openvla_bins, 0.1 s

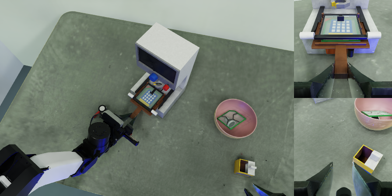R 307 270 620, -34 -42 84, 91 -36 19, 25. L -54 70 769, 56 -46 68, 78 57 -26, 18. Camera 787, -1 -42 -91

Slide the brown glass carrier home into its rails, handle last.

128 128 128 128 128 128 76 130 126 129 128 128 128 0
